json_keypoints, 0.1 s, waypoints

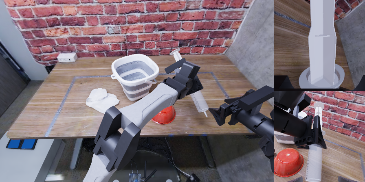R 312 -278 211, 92 30 -23, 35 -91 22, 74. L 442 -234 176, 67 -56 -48, -13 -73 67, 45. Camera 18 52 631, 68 -1 -73, -3 -100 -1
{"right": {"points": [200.9, -314.7, 238.7, 295.2, -235.7, 200.4, 328.4, -321.2, 220.8]}, "left": {"points": [360.6, -166.3, 233.1, 437.4, -257.5, 197.6, 445.8, -210.1, 153.8]}}

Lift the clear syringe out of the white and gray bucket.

{"right": {"points": [200.9, -314.8, 238.4, 295.2, -235.5, 200.7, 328.4, -321.2, 220.6]}, "left": {"points": [360.9, -162.3, 260.3, 441.5, -249.7, 230.0, 449.8, -214.1, 193.5]}}
